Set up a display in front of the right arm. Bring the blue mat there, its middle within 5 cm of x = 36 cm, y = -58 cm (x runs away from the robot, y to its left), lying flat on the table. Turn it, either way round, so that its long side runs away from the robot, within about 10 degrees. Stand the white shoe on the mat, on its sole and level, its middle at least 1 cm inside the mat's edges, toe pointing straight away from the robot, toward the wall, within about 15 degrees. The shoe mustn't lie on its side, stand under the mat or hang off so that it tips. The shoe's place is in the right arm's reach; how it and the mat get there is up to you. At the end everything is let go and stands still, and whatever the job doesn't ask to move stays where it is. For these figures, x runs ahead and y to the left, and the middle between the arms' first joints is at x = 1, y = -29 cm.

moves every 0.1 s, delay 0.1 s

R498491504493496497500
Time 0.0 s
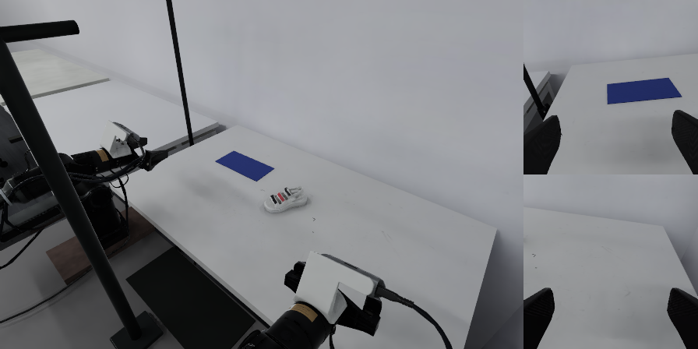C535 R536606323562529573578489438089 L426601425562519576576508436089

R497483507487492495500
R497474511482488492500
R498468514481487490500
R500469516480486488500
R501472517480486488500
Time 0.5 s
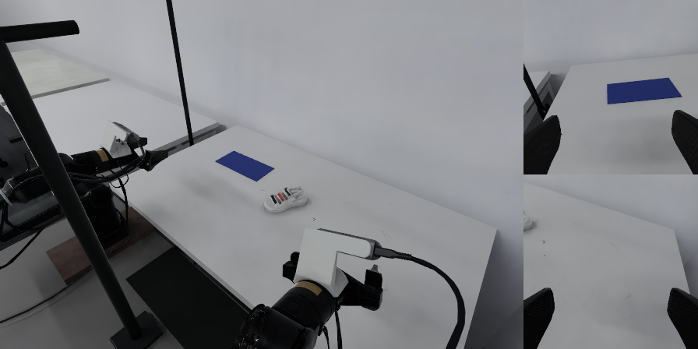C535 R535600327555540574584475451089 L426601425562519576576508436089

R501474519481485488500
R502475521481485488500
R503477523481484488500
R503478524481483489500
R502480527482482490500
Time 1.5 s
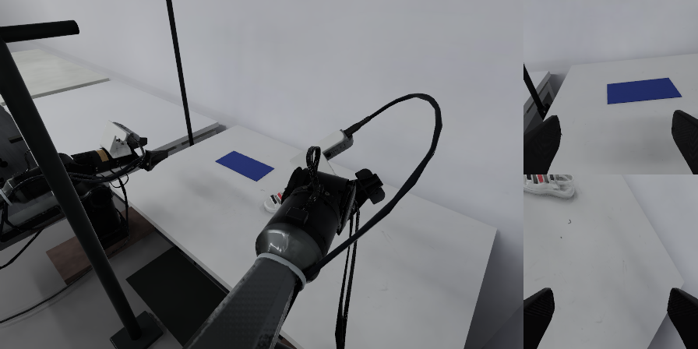C535 R536586347535565567581443513089 L426601425562519576576508436089

R499493532485481490500
R498495533485480490500
R495496533486480491500
R495497533486480491500
R493499533486480491500
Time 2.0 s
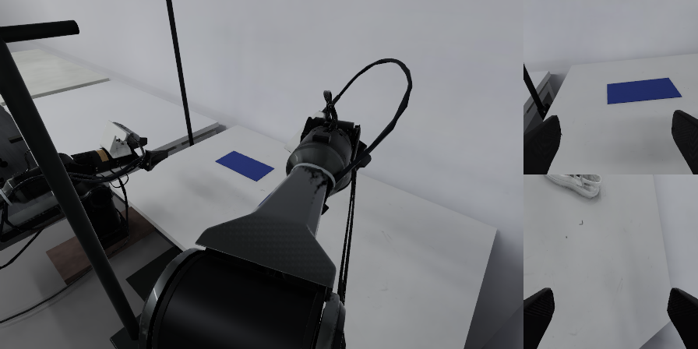C535 R536587363526576560566441546089 L426601425562519576576508436089

R492501532486480491500
R492503531487479490500
R491504530487479490500
R490506529487478491500
R489507528487478491500
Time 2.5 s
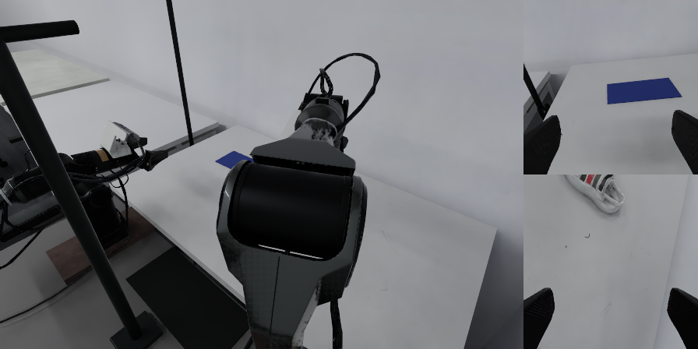C535 R533593379518585550544448573089 L426601425562519576576508436089

R487508527488478491500
R486509526488478492500
R485510524488478492500
R484510522488478492500
R489500510492484494500
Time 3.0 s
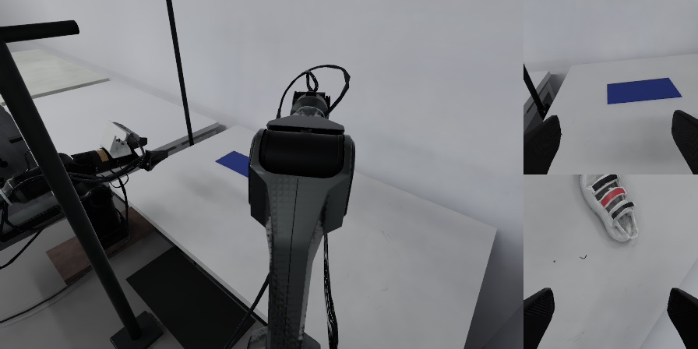C535 R528604395512591539515460590089 L426601425562519576576508436089

R489500508492484494500
R487502510492482494500
R490497506493486495500
R488499505493485495500
R488498504493485496500
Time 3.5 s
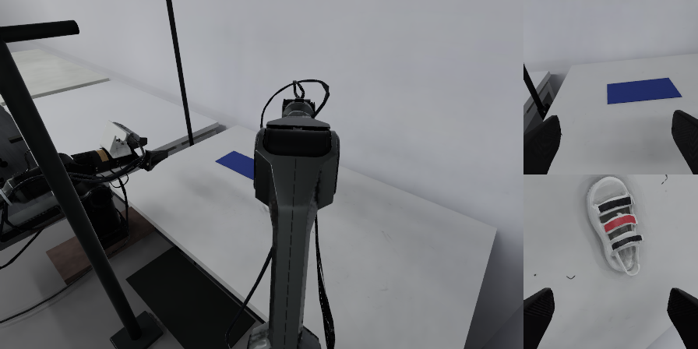C535 R523614403509595530493470595089 L426601425562519576576508436089

R488497504493485495500
R492490498495490496500
R493486496496492497500
R494484495497492497500
R495483495497492497500
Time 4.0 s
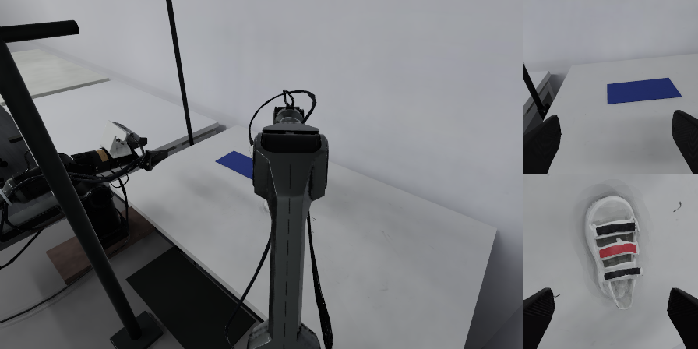C535 R519622408508597524478478595089 L426601425562519576576508436089

R496483494497492497500
R496481493497493497500
R497479493497494498500
R497478493497494498500
R497478493498494498500
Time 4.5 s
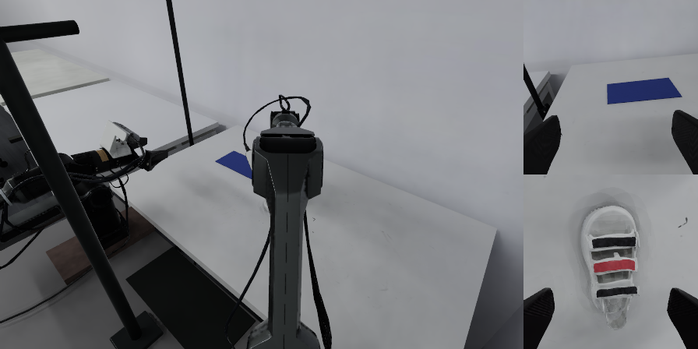C535 R517627410507597522470482594089 L426601425562519576576508436089

R497477492498495498500
R498475491498497498500
R499472490
R500471489
R501470489
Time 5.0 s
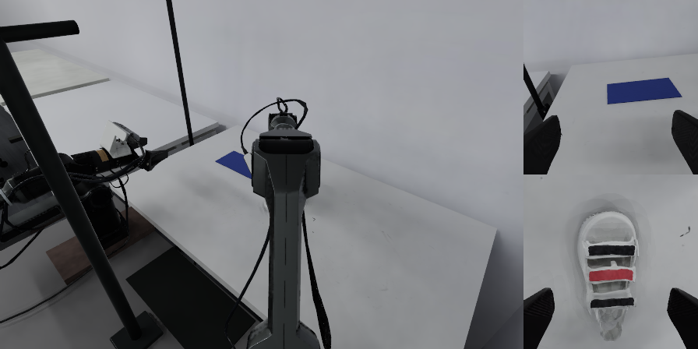C535 R516629411507598520467484593089 L426601425562519576576508436089

R501470489
R501470489
R500472490
R500477493
R500486496
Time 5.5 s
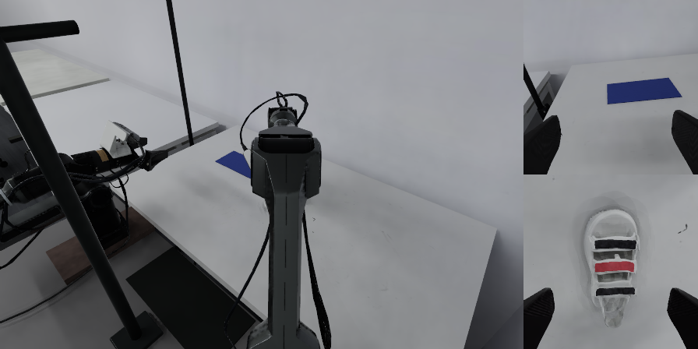C535 R516624409508598519466484593089 L426601425562519576576508436089

R500495498
hold
hold
hold
R503510505498499501500
R505520511496499501500
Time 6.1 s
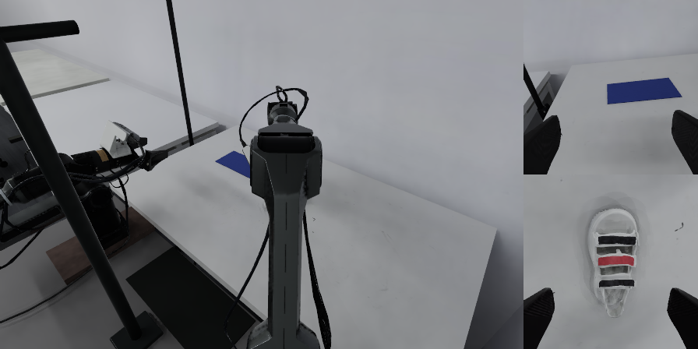C535 R516621409508598519465485593089 L426601425562519576576508436089

R506532511494499502500
R506541508493500502500
R505539504493501502500
R504533503494501502500
R503526502496501502500
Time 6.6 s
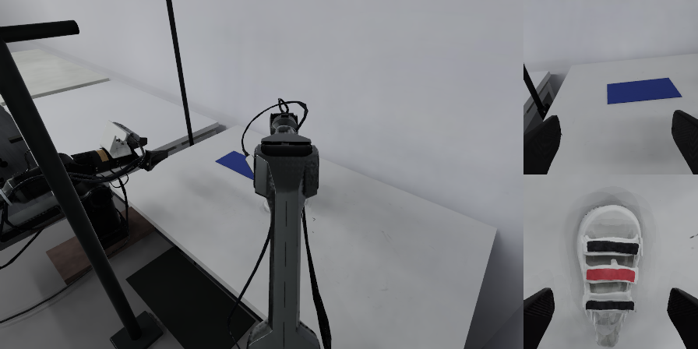C535 R517632413508599513463490592089 L426601425562519576576508436089

R503521501498501502500
R502516501
R502513501
R502510500
R502508499
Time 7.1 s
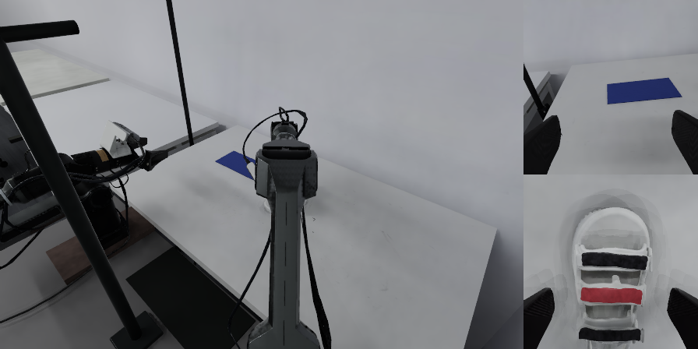C535 R517638413507599511463493592089 L426601425562519576576508436089

R502506499499502502460
R502506499499502502460
R502506498499502502460
R502505499499501501460
R502505499499501501460
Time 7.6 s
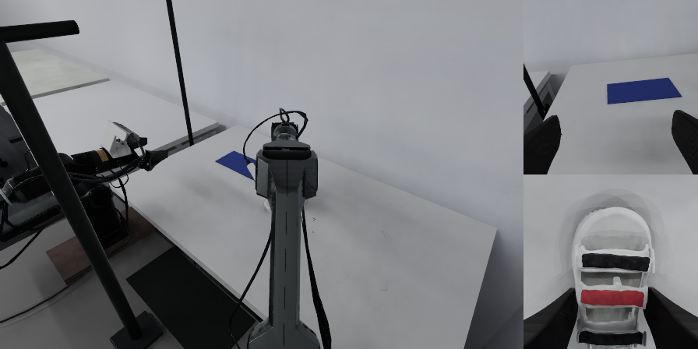C535 R518639413507599511463492593051 L426601425562519576576508436089

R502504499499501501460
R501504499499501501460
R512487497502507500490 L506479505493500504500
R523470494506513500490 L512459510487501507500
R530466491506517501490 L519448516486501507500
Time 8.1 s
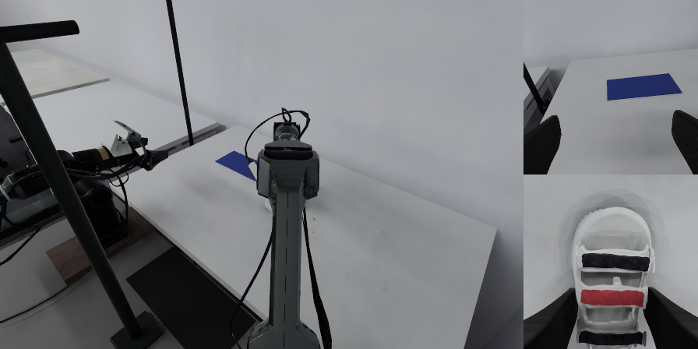C535 R519638413506599511466492594051 L426600426561526575576508436089

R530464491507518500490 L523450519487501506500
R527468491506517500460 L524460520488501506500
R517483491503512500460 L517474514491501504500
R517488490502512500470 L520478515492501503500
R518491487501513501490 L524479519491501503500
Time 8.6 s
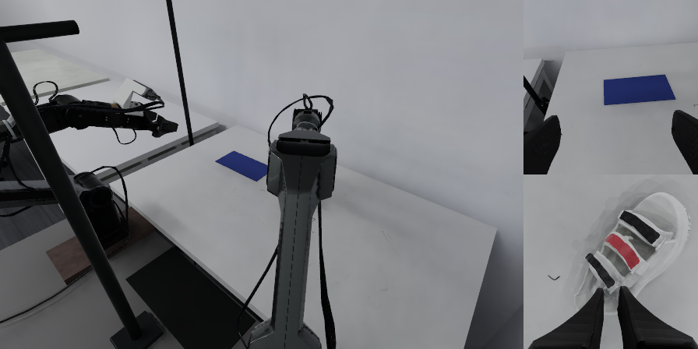C535 R531627409508598516488485598005 L434585433557544569576505435089

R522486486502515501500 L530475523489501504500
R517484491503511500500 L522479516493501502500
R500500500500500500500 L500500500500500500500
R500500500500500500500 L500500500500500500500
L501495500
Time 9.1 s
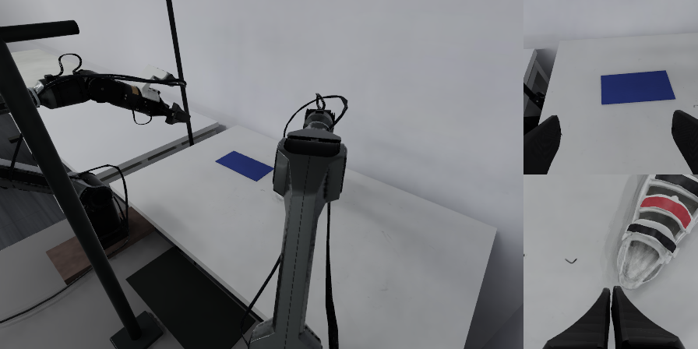C535 R537626405509599514501486599000 L440583439553556564575504434089

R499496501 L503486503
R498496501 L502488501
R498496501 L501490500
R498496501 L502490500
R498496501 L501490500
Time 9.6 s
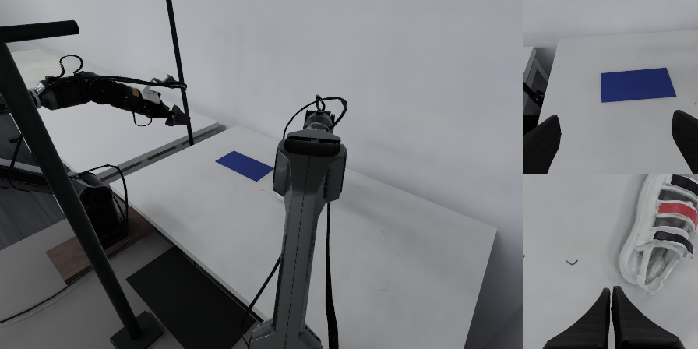C535 R537627405509599514501486599000 L440583439553556564575504434089

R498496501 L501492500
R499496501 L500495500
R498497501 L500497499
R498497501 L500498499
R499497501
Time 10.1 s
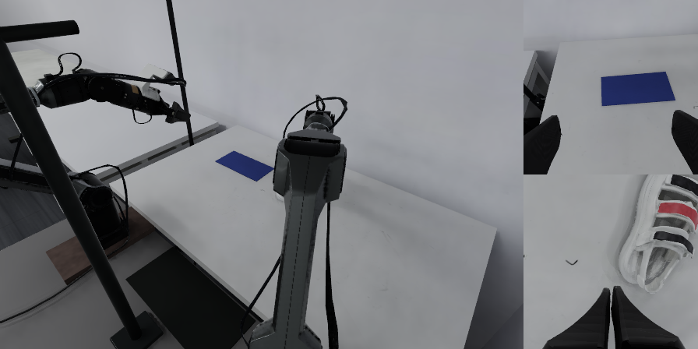C535 R537627405509599514501486599000 L441582440553555564575504434089

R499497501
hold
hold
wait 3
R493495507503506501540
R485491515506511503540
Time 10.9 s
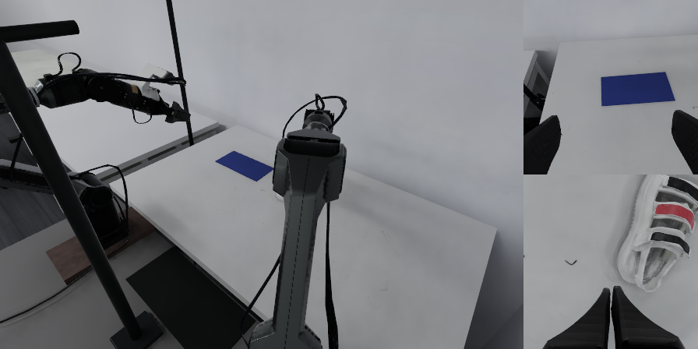C535 R537626406509599515501485599006 L441581439553555564575504434089

R482489519508514504540
R481490519507513504540
R484493516506511504540
R490497511504507502526
R493500508503506502510
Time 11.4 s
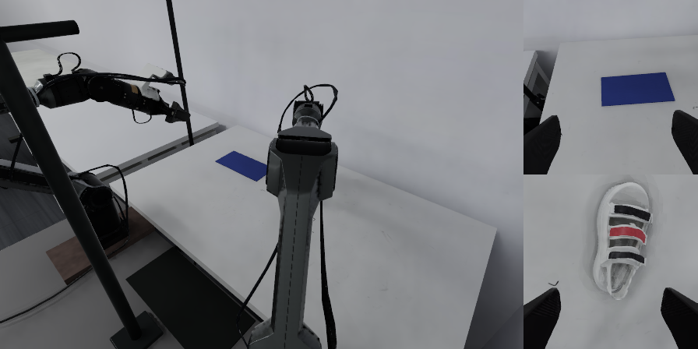C535 R530621412509597522517477596082 L441581439553555564575504434089

R493501508503506502500
R493500509503506502500
R493500510504505502500
R494500510504504502500
R494501510504504502500
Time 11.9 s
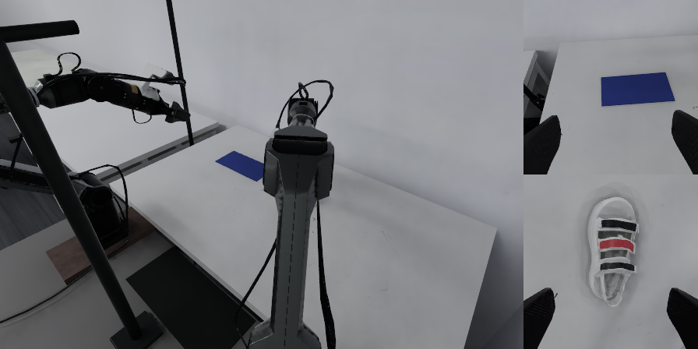C535 R527619414509597524525475593088 L441581439553555564575504434089

R494500510504504502500
R496501509503503502500
R498502507502502501500
R500503506
R500505505
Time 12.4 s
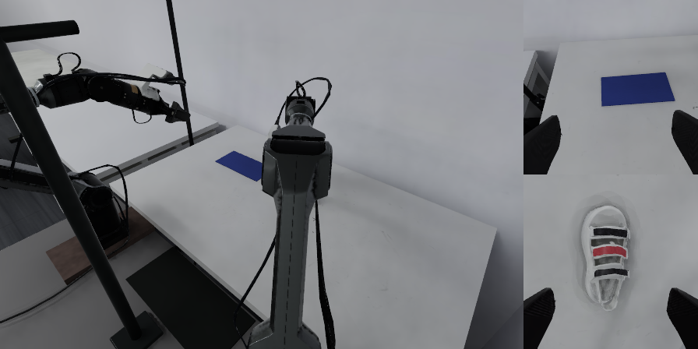C535 R526618415508596526529473592088 L441581439553555564575504434089

R500505504
R499505504
R499504503
R500502503
R500500503
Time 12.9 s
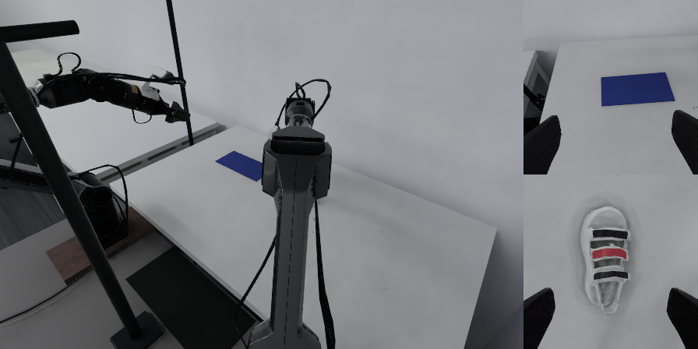C535 R526620416508596526530473592088 L441581439553555564575504434089

hold
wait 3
R501511502498500500500
R502522503496501501500
R502531504494502501500
R502533504494502501500
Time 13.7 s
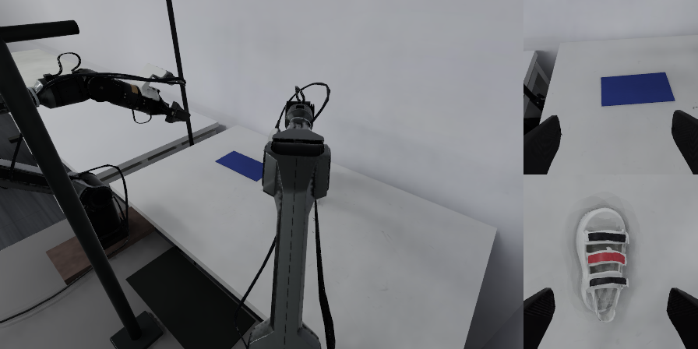C535 R526624418508597525530474592088 L441581439553555564575504434089

R502526503495501501500
R502520501495501501500
R502515500496500501500
R502513498496500500500
R502509497496500500500
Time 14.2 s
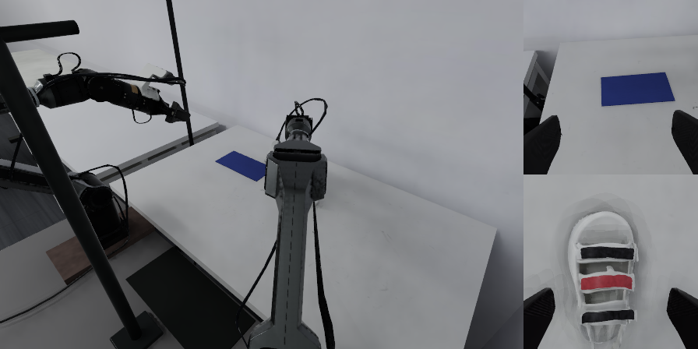C535 R526634420507598520531479593088 L441581439553555564575504434089

R502508497497500500500
R502506497
R502507497
R502505497
R502504498
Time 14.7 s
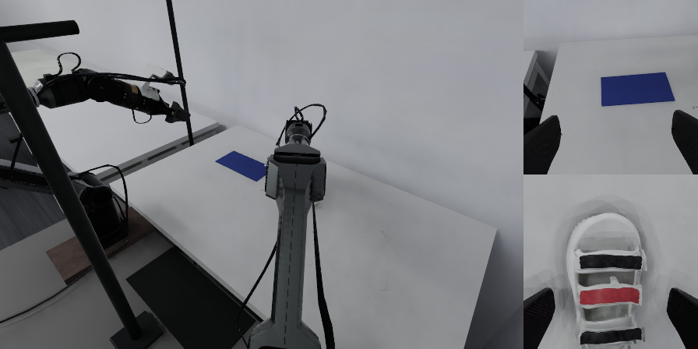C535 R526638420507598518532481593088 L441581439553555564575504434089

R502504498
R502503498
R502501497
R502500496499500500460
R502499497499500500460
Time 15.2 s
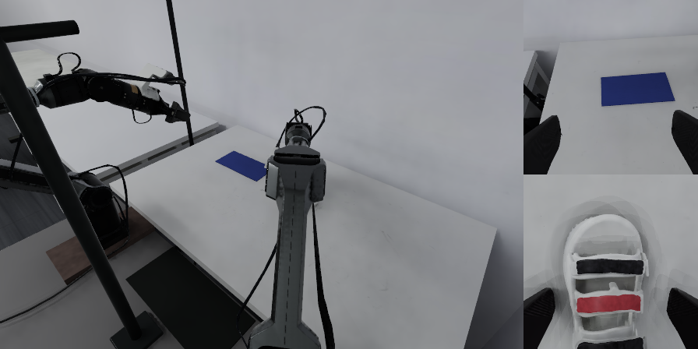C535 R526640421507598518532481593081 L441581439553555564575504434089

R502499496499500500460
R502499496498501500460
R502500496498501500460
R501499496498500500460
R501499497
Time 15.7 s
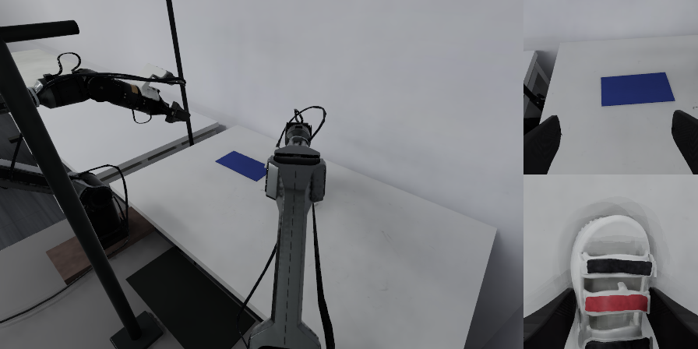C535 R526640421507598518532481593054 L441581439553555564575504434089

R502499497
R502499498
hold
hold
hold
hold
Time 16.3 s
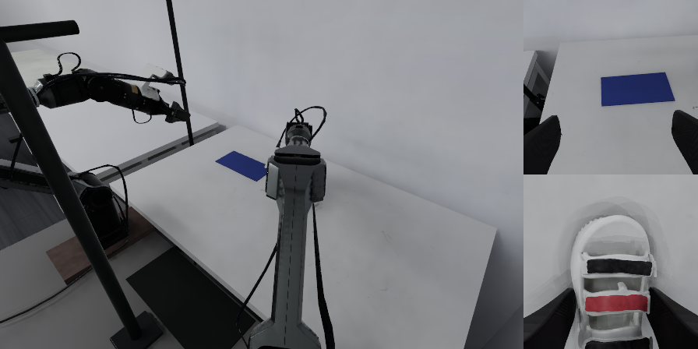C535 R527640420507598517532482593054 L441581439553555564575504434089

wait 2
R500495501 L511496509497500502500
R500491501 L522492519494501503500
R500487501 L529490526491501505500
R499489502 L522497521493501505500
R508482499503504500490 L523503520492500506500
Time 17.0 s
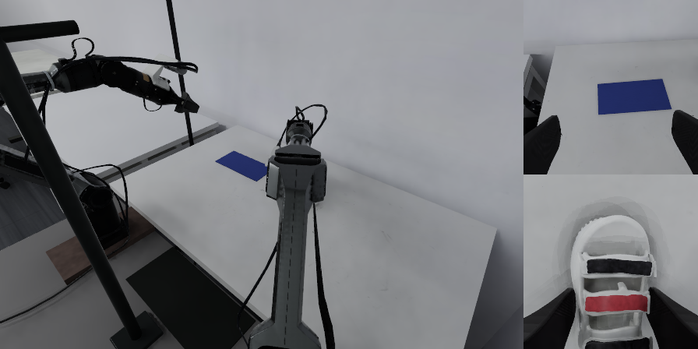C535 R527638419506599515532484593054 L448577445553559561575502433089

R518473495505508500490 L526503521492500506500
R525466492507511500490 L531503525490500506500
R520473494506510500490 L522504519493500505500
R522479492505511499490 L522507518493500505500
R524483488504512500490 L525510518493500505500
